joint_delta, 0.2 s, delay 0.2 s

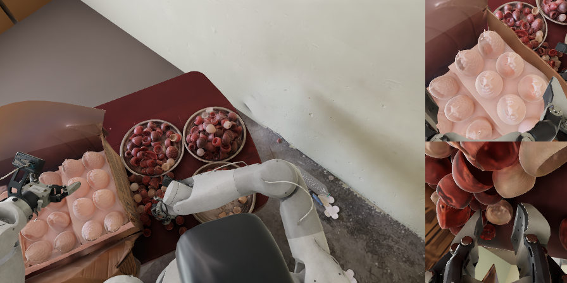R joints 8 -99 -30 -88 128 33 -15, 286 207 25, 0 44 -90, -34 -85 -41, 35. L joints 128 -29 -162 -118 -7 -19 -76, 360 439 342, 75 -30 -58, -39 -92 -2, 126. Camera 43 17 1169, 42 -3 -91, -9 -100 -1

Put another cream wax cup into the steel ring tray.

R494504506500497505497494
